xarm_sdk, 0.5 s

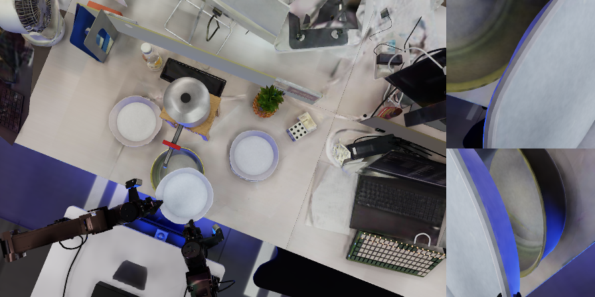R 222 -150 193, 57 41 -71, -59 -41 -70, 3. L 244 -19 189, 43 -55 -72, 44 -57 70, 17. Camera 426 -190 1514, 6 2 -100, 36 -93 0
right.set_servo_cartesian([221.6, -150.2, 193.2, -135.6, 0.5, -54.9])
right.set_gripper_position(24)
left.set_servo_cartesian([244.0, -19.4, 188.6, 135.8, -0.1, 37.6])
left.set_gripper_position(168)

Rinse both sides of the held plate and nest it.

right.set_servo_cartesian([220.9, -150.0, 192.4, -135.8, 0.3, -54.5])
right.set_gripper_position(202)
left.set_servo_cartesian([244.3, -20.3, 187.3, 135.8, -0.1, 37.6])
left.set_gripper_position(0)
